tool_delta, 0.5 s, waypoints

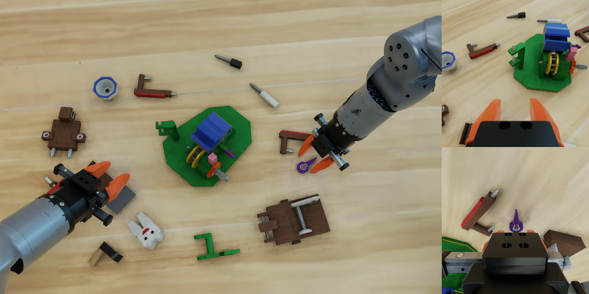R 167 727 198, -38 89 -26, 56 -1 -83, 32. L -175 619 151, 42 66 63, 84 0 -55, 31. Camera 756, 0 95 30, 100 0 0

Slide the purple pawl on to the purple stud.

R502501515499500500501 L500500500500500500501
